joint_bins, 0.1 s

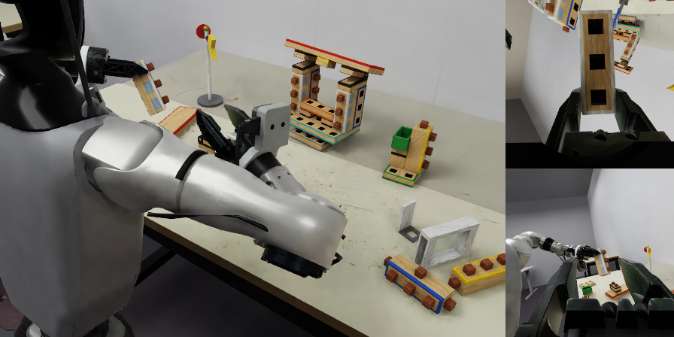R joints -32 -84 67 -28 91 -55 50, 202 -72 238, 24 89 40, 97 -18 -18, 49. L joints -54 118 -74 -26 67 13 43, 272 161 223, 66 -73 -18, 66 67 -34, 32. Camera -253 -467 541, 67 49 -55, 59 -81 0

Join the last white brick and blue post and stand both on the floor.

128 128 128 128 128 128 128 155 118 114 141 129 134 111 131 0
